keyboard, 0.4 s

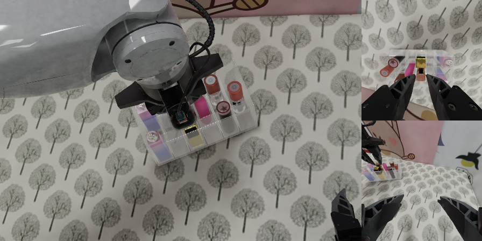R 115 581 178, -8 58 81, 99 -2 12, 79. L -138 622 355, -5 99 16, -95 0 -32, 23. Camera 713, -19 87 45, 98 21 0

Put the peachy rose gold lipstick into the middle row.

L> f5 s1 x23
